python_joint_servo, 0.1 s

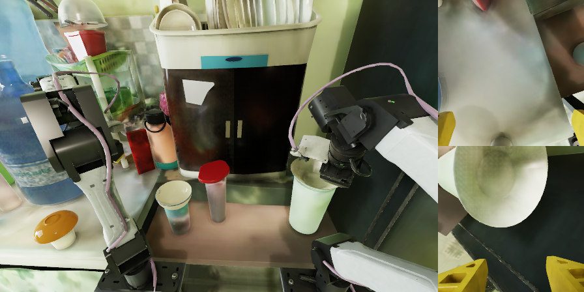R joints 19 42 60 -78 30 -48, 163 -263 325, 57 -34 -75, 64 -40 66, 46. L joints 42 93 92 -82 13 61, 254 405 290, 24 -9 -97, -35 -94 0, 94. Camera -247 -6 633, 85 8 -52, 7 -100 -4
right.servo_j([0.326, 0.726, 1.044, -1.367, 0.527, -0.838])
right.gripper.move(0.046)
left.servo_j([0.730, 1.616, 1.599, -1.432, 0.233, 1.071])
left.gripper.move(0.094)

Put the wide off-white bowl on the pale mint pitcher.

right.servo_j([0.335, 0.723, 1.041, -1.363, 0.514, -0.846])
right.gripper.move(0.048)
